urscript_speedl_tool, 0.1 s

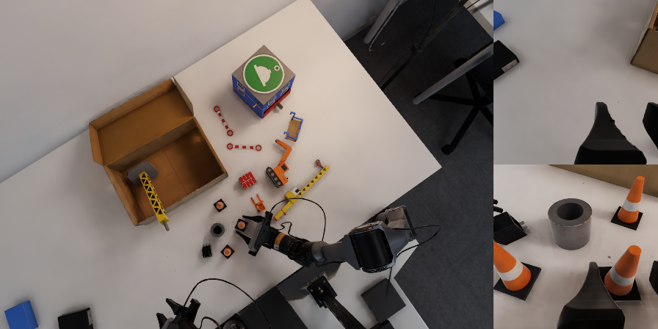R -11 1062 -29, -80 50 34, 40 2 92, 47. L -211 880 -240, -67 62 42, 54 2 84, 35. Camera 1088, 0 99 16, 100 0 0

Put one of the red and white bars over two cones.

speedl(in_tool([-0.002, 0.001, -0.057, 0.00, 0.00, 0.00]), a=5) # right
rq_move(134) # right
speedl(in_tool([0.000, 0.000, 0.000, 0.00, 0.00, 0.00]), a=5) # left
rq_move(164) # left
